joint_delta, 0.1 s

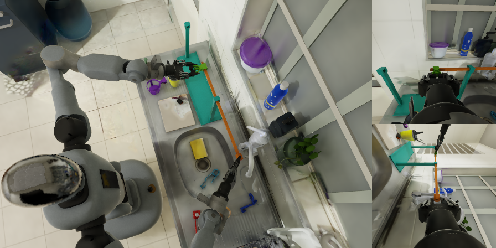R joints -137 -44 69 103 7 -3 38, 618 -58 311, 70 71 0, 0 0 100, 26. L joints 135 -8 -95 -119 -96 20 -23, 575 405 321, 93 -4 -37, -3 -100 2, 44. Camera 347 -166 1444, 8 28 -96, 96 -29 0

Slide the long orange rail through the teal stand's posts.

R500500500500500500500474 L501507503492494493488456
